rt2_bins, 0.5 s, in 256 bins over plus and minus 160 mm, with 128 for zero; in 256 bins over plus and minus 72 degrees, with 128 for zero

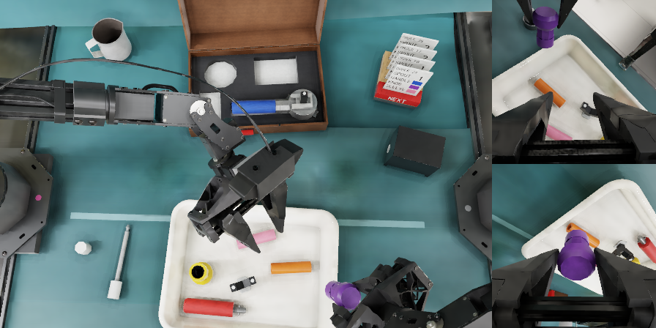R -157 -149 127, 21 25 -95, -71 71 3, 37. L -74 -26 177, -66 -46 -60, -68 70 22, 41. Camera -159 -11 792, 30 3 -95, 2 -100 -2

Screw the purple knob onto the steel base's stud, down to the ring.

0 114 101 124 107 132 188 255 128 128 128 128 128 128 105
